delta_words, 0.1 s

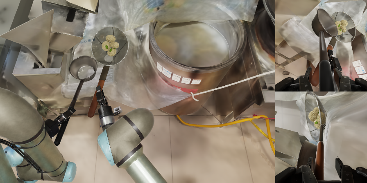R -235 1013 503, -29 -2 96, 12 99 6, 49. L -340 901 329, 38 56 74, 68 -71 19, 48. Camera 1681, -2 90 44, 100 2 0

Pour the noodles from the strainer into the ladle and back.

R right 11 near 5 tipaway 0 open 22 L left 6 up 7 away 3 tipaway 0 open 22
